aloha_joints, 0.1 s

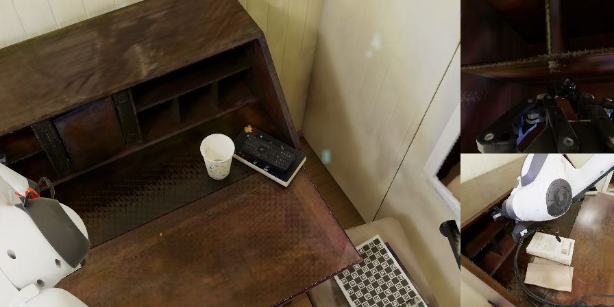R joints 24 32 -12 -100 -109 155 133, 777 149 154, 84 -25 -48, 29 96 0, 19. Camera -135 -68 1198, 50 -25 -83, -44 -90 0
[0.427, 0.564, -0.211, -1.753, -1.908, 2.705, 2.329, 0.22]

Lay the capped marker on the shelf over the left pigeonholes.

[0.408, 0.599, -0.206, -1.711, -1.862, 2.751, 2.272, 0.00]
